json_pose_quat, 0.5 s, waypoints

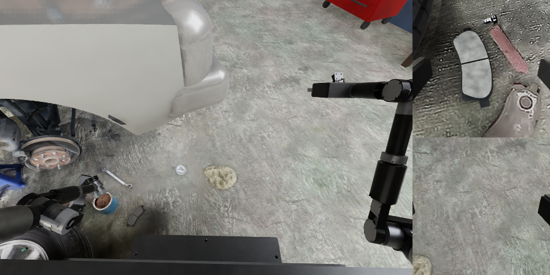R 718 -419 655, 76 0 -65, 1 -100 1, 82. L 466 708 109, -8 67 -73, 99 12 0, 71. Base. Camera 149 -2 1143, 58 1 -81, 2 -100 0
{"right": {"position": [0.718, -0.419, 0.655], "rotation": [0.001, 0.908, 0.004, 0.418], "gripper": 0.082}, "left": {"position": [0.466, 0.708, 0.109], "rotation": [0.274, -0.617, -0.697, -0.241], "gripper": 0.071}, "base": [0.000, 0.000, 0.000]}

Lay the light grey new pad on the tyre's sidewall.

{"right": {"position": [0.720, -0.419, 0.654], "rotation": [0.002, 0.908, 0.004, 0.419]}, "left": {"position": [0.467, 0.718, 0.088], "rotation": [0.304, -0.578, -0.718, -0.242], "gripper": 0.066}, "base": [0.000, 0.000, -0.001]}
